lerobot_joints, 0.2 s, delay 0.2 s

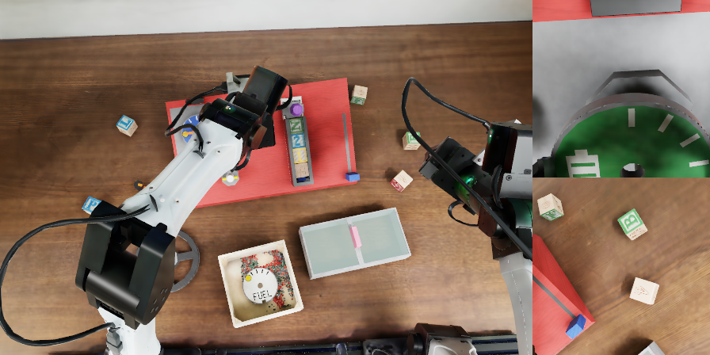R joints -7 62 62 -54 0 33, 289 -286 230, 60 -7 -80, -50 -82 -30, 88. L joints -31 112 91 -45 -16 -30, 429 55 122, 46 5 -88, 9 -100 -1, 68. Camera 34 36 895, 36 -2 -93, -4 -100 1
{"right_j1.pos": -6.8, "right_j2.pos": 62.4, "right_j3.pos": 62.4, "right_j4.pos": -53.6, "right_j5.pos": 0.1, "right_j6.pos": 32.6, "right_grip.pos": 88, "left_j1.pos": -30.5, "left_j2.pos": 112.2, "left_j3.pos": 91.1, "left_j4.pos": -44.9, "left_j5.pos": -16.4, "left_j6.pos": -29.7, "left_grip.pos": 68}

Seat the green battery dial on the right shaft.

{"right_j1.pos": -6.8, "right_j2.pos": 62.4, "right_j3.pos": 62.4, "right_j4.pos": -53.6, "right_j5.pos": 0.1, "right_j6.pos": 32.6, "right_grip.pos": 89, "left_j1.pos": -31.1, "left_j2.pos": 111.5, "left_j3.pos": 90.7, "left_j4.pos": -43.5, "left_j5.pos": -17.3, "left_j6.pos": -30.4, "left_grip.pos": 27}
